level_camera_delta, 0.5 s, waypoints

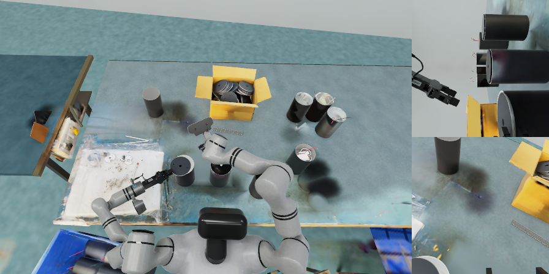R 30 915 535, -4 85 53, 90 -20 39, 63. L -152 1020 436, 84 7 53, -6 100 -4, 17. Camera 1189, 1 85 53, 100 -2 0

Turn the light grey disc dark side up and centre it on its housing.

R500500500500500500501 L493500496491500515483
